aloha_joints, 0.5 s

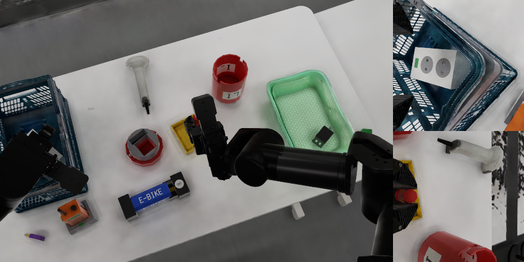R joints -49 -41 83 -89 -90 6 -49, 554 -177 82, 70 -3 -71, -3 -100 1, 20. L joints -79 42 -104 -87 -37 10 -61, 585 243 158, 42 20 -88, -60 79 -11, 85. Camera 129 -21 1166, 34 -12 -93, -34 -94 0
[-1.381, 0.730, -1.812, -1.517, -0.640, 0.183, -1.066, 0.83, -0.854, -0.711, 1.452, -1.562, -1.569, 0.097, -0.863, 0.19]

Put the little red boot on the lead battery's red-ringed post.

[-1.381, 0.730, -1.812, -1.517, -0.640, 0.183, -1.066, 0.84, -0.849, -0.702, 1.455, -1.544, -1.564, 0.091, -0.854, 0.00]
